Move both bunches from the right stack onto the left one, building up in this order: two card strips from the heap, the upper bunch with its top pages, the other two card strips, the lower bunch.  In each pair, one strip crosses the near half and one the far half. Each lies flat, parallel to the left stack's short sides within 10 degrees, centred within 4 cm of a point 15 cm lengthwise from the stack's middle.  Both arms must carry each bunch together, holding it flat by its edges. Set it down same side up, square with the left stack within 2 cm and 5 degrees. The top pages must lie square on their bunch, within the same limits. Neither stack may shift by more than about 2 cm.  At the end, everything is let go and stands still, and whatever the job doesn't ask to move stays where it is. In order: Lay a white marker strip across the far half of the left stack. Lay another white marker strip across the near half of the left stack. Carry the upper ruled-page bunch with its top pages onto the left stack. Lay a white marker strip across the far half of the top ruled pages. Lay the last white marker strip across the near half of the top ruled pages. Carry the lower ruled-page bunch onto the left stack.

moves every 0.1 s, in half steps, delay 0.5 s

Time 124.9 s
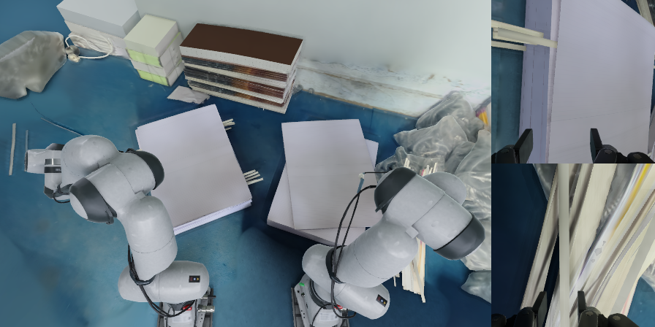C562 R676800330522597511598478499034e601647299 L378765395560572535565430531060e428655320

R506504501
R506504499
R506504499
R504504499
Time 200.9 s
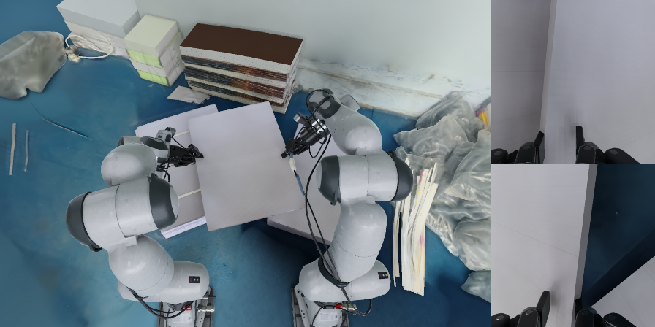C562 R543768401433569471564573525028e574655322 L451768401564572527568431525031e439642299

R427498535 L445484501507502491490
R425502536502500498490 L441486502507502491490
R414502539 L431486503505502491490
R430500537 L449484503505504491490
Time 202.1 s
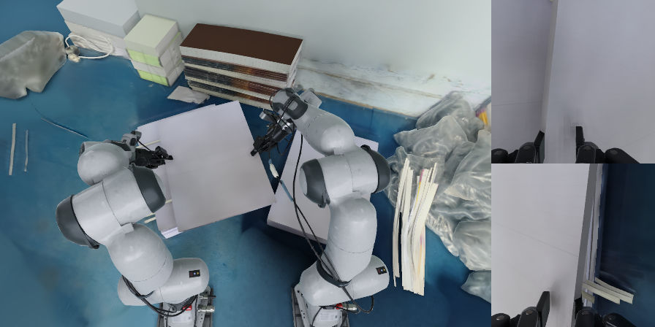C562 R510769406435569468563572528028e564659326 L418770401562572531566431529031e431645304

R435502536 L455484508507504491490
R441502534 L463484507507504491490
R445500535 L465482507507506491490
R449498534 L469480506509506493490
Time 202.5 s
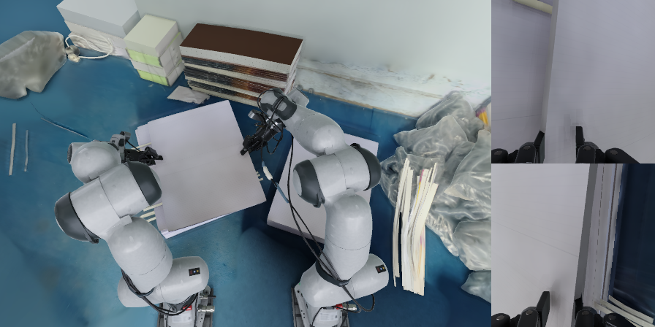C562 R499770407436569467562572529028e560662328 L407770401561572532566431531031e428648308

R462496531 L481478504509506493490
R468496530 L488478502509506493490
R472496529504502501490 L492476501507506493490
R472494529 L492476501507506493490
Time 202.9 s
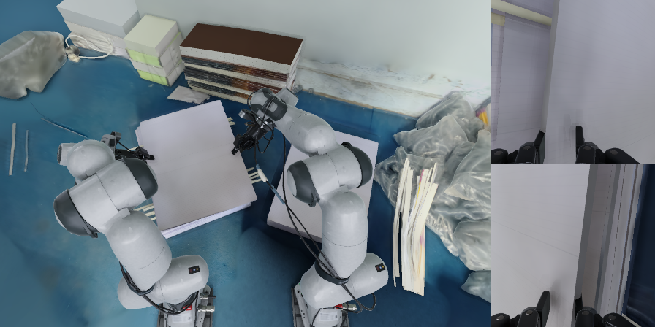C562 R490771409436569466562572529028e557665330 L398772402561572532565431532031e425650312

R470494528 L490476499507506493490
R468496528 L490478499507506491490
R474496527 L494478497507506491490
R476496527 L498478498507506491490
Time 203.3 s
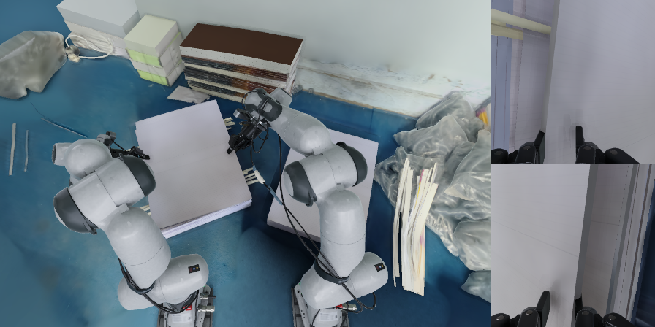C562 R486772410436569466562572530028e555667331 L394772403561572533565431532031e423652314

R478496527 L500476498509506493490
R482494526504504499490 L504474497509506493490
R484494526504504499490 L506472497509506493490
R487492524504506499490 L509472495509506493490
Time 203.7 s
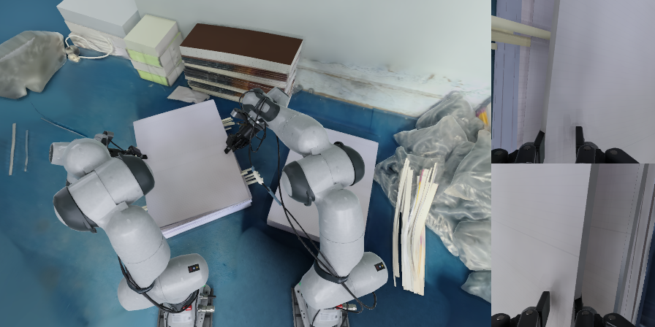C562 R483772410436569465562572530028e555668332 L391772403561572533565431532031e422653315

R489494523504506499490 L511474495509506493490
R491494523504506499490 L511474493509506493490
R491494523504506501490 L513474494509506493490
R491494523502506498490 L513476494507506493490
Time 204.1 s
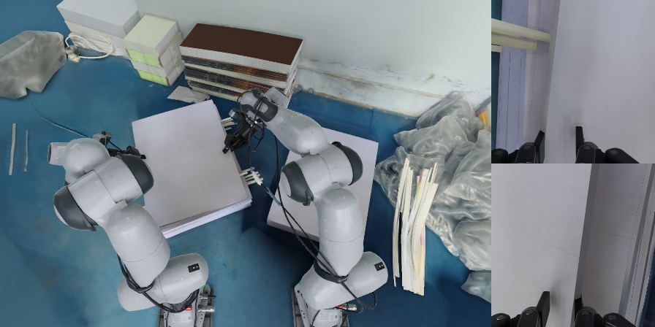C562 R482772411436569465562572530028e554669332 L390773404561572533565431532031e421654316

R493496521 L515480494507506493490
R494496517 L517484496505504493490
R496500512 L516488498505502495490
R497502510 L516492498505502495490
R497502510 L518492498504502497490
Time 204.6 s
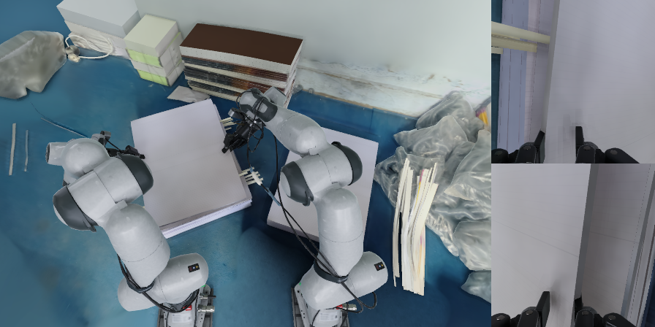C562 R481772411436569466562572531028e554669332 L389771403562572533565430530030e421654315

R497502510 L518492498504502497490
R497502510 L518492498505502495490
R497506510500500500490 L520496501505502495490
R499510510 L522500503505500495490
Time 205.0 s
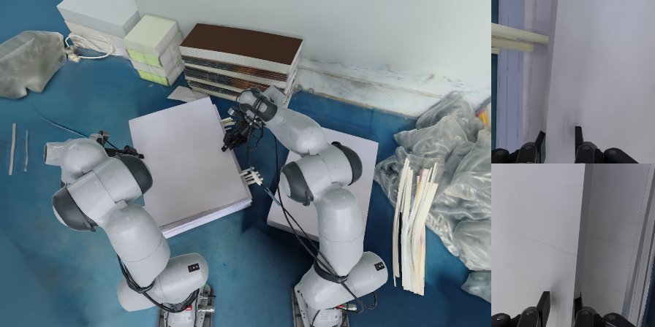C562 R481771412436570467562572531027e554669332 L389770403562571533565430529029e420654315

R500522512498496500490 L527510506505498495490
R502532512498494500490 L533518510505496495490
R503538510498492500490 L535526511503494494490
R503542506496492499490 L537528511503494496490
R504538503496492499490 L535526509503496496490
R504534499496494499490 L533522508503496496490
R506526497498494498490 L529514508
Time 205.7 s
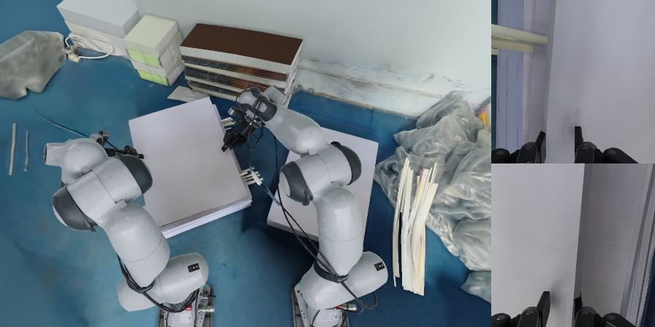C562 R481773414436570467563572531027e553670334 L389771403563570534564429529029e420654316

R508518497 L527510508
R509508495498494498521 L523504507
R509502495500494498521 L521500507504496499490
R511504493500494498528 L517498506
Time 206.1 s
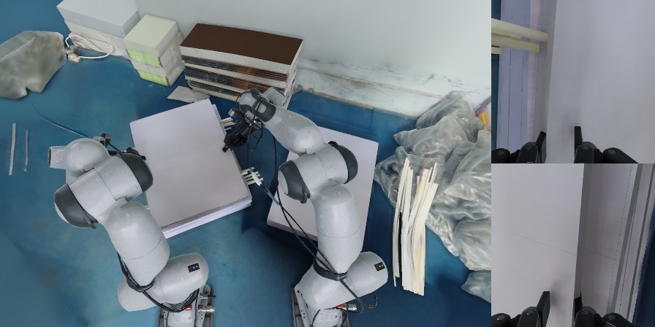C562 R481777415437570467562572531027e553673336 L389775404563570534563429530028e420656318

R519510492498496498519 L514500504
R529520492499496496512 L510498499504496503514
R541530491497496494500 L504498499504496503510
R551530495497496494505 L504494499504496503521
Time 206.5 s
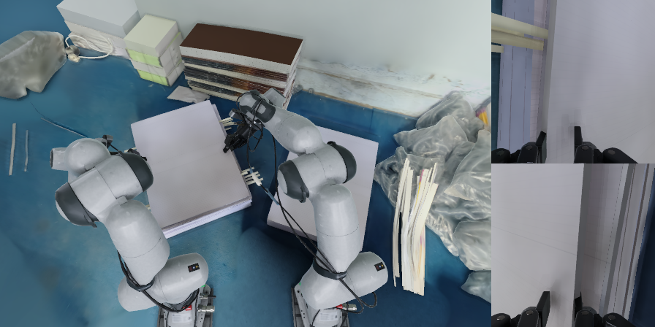C562 R481779416437570466562572532036e553675337 L390777404563570534563428530028e420657319

R561530498497496494500 L504492499504494503513
R572522502497496494500 L498494498504494503515
R582514505497496494500 L495496495501494504507
R586504505497496494500 L489500490501494504509
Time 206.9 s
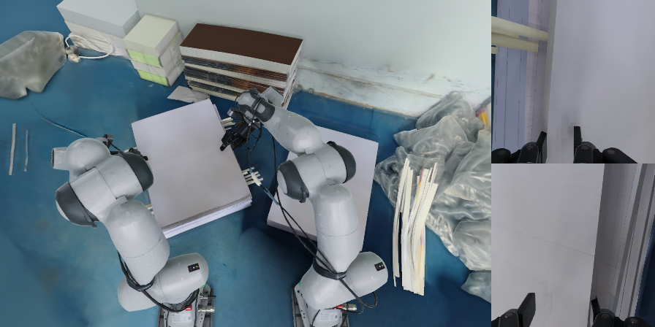C562 R480777416437570466562572532058e553675337 L391777405563569535562428530035e420657319

R580494503497494494500 L483506488499494504500
R569484497497494496500 L476506483499496504505
R562478492497494496500 L469506478499496506500
R558474488497494496500 L459498472499496506500
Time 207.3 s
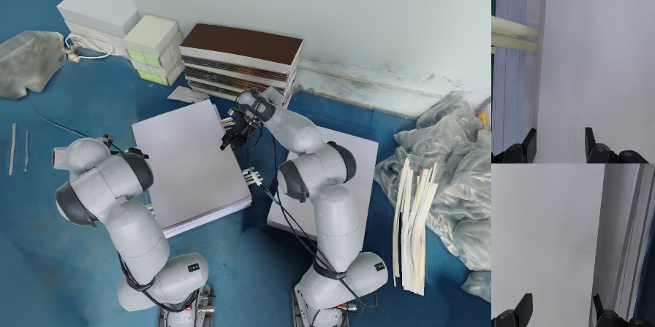C562 R482777417437570467562571532061e553675337 L391777405563569535562428530056e420657319

R558472486495494495500 L452490469497496504500
R558472486495494495500 L446470467
R558474488495496495500 L444458466
R554484485495496495500 L453464472
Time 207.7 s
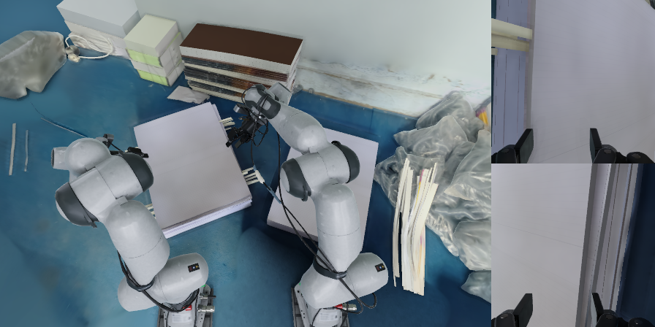C562 R488775420437571467563571532061e555675337 L391777405563569535563428530060e420656318

R552490485495496495500 L461466475496498503500
R551494483495496495500 L469474478494496503500
R549496482495496495500 L473478478494496503500
R549498482493496495500 L473482478494496503500
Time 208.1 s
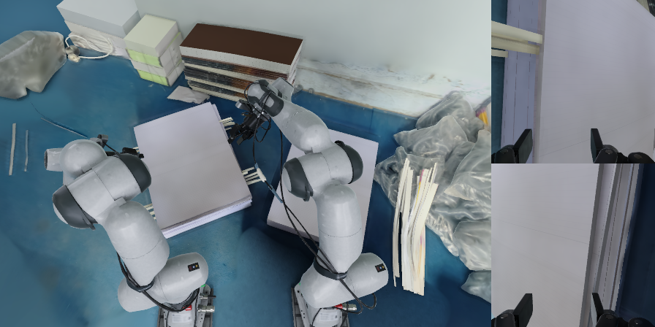C562 R490769421438571467563571533061e557673336 L385772403563569536563428529061e419655316

R547500482493496495500 L475486478494496503500
R547502482495496495500 L476492481492496503500
R547504482495496495500 L476494481492496503500
R545504482495494495500 L478496483492496501500
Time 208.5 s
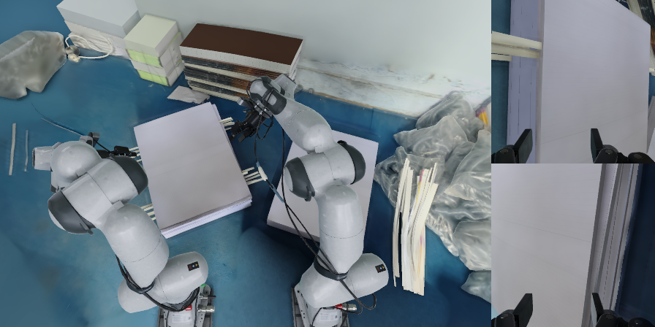C562 R492766422437571468562571533061e557672336 L381766401562569537563428528061e418654314

R545502482495494495500 L476494483494496501500
R545502482495496495500 L476496481494496501500
R545504482495496495500 L478500481492496503500
R545506482495496495500 L482504483492496503500
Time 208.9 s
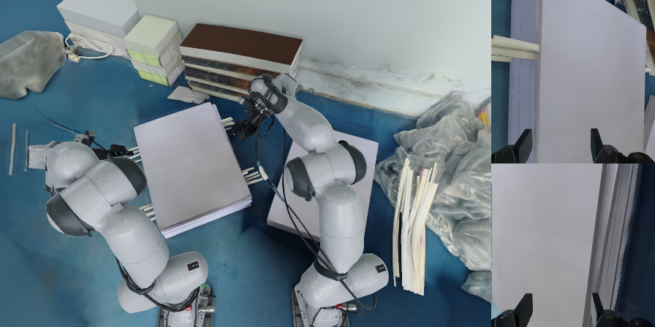C562 R492765422437571468563571533061e558671336 L380763400562569537564428528061e418653312

R545508480495496495500 L486508486492494503500
R543510480493496495500 L486510486494494503500
R543510480493496495500 L486512486494496503500
R537508483494496497500 L486512486494496503500
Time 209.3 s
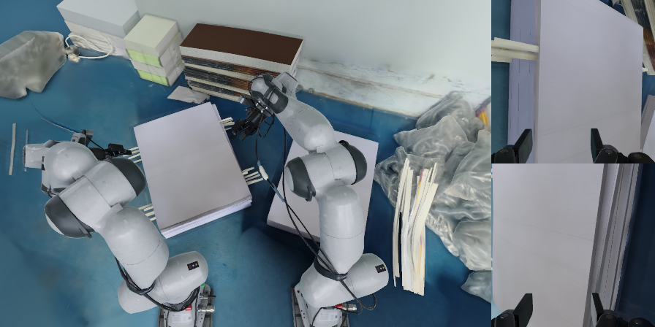C562 R493764422437571467562571534061e558671335 L379760400563569537563428527061e418653312

R524506489 L487510488494496503500
R511504491 L489508490496496501500
R501504494 L492506497
R497502494 L496506499
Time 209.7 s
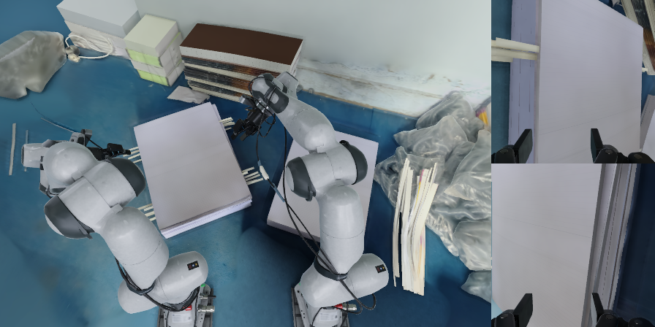C562 R495764421439571466563570533061e559671336 L378760400563569536563428528061e418652311

R495502495 L498506502
R494500497 L500506502
R494500499 L502504500
R496498499 L504504501
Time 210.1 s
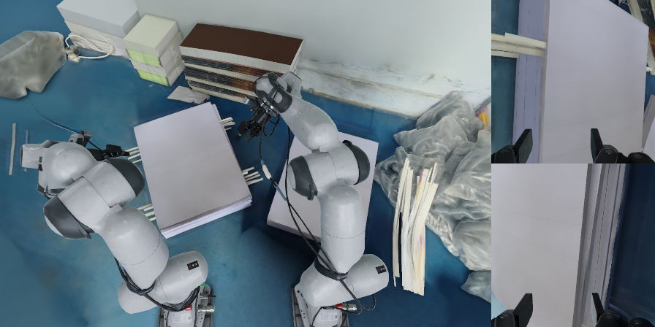C562 R499765420439571464563570532061e560671336 L377761398562570535563429531061e418652311

L504504501
L504502501
hold
hold
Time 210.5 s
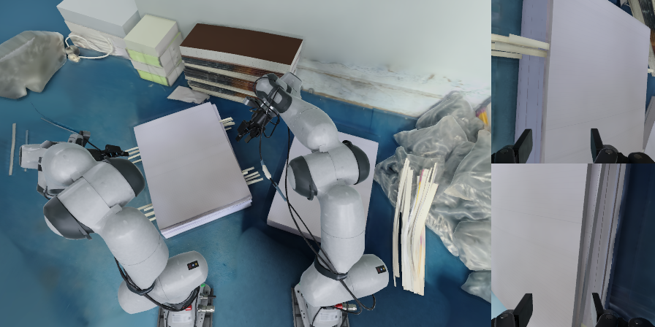C562 R498765420439571464563571532061e560671336 L376761398561570536563429531061e417652311

R501502504
R501502504
R499502504
R499502504
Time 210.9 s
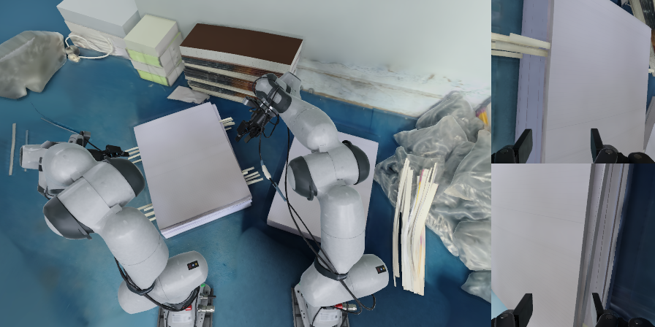C562 R498764419440571463563571533061e559671335 L376761398561571536563429531061e418652311

R499502504
R499502504
R499502504
hold
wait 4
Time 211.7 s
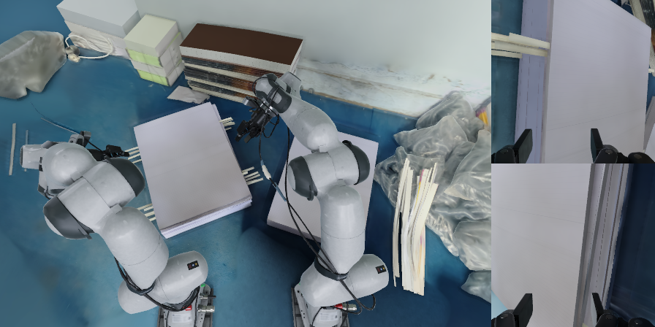C562 R498764420439571464563570533061e559671335 L377761398561571536563429531061e418652311

hold
hold
hold
hold
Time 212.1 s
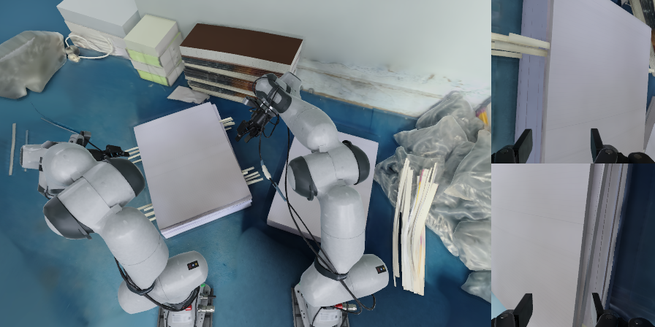C562 R498765420439571464563570533061e559671335 L377761398561571536563429531061e418652311

hold
hold
hold
hold
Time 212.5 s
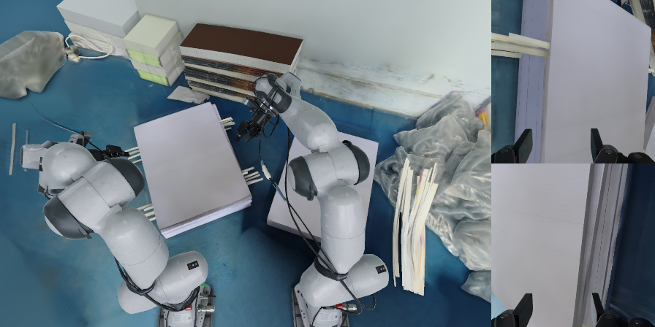C562 R498765420439571464563570533061e559671335 L377761398561571536563429531061e418652311

hold
hold
hold
hold
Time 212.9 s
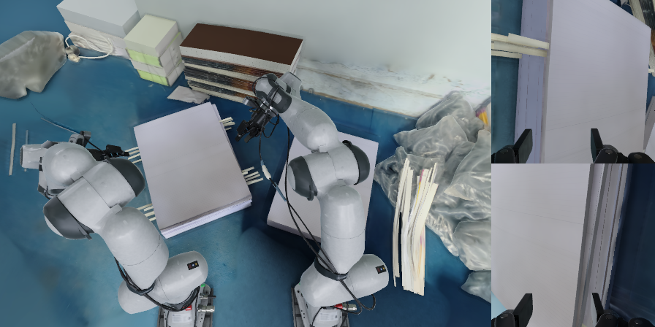C562 R498765420439571464563570533061e559671335 L377761398561571536563429531061e418652311

done
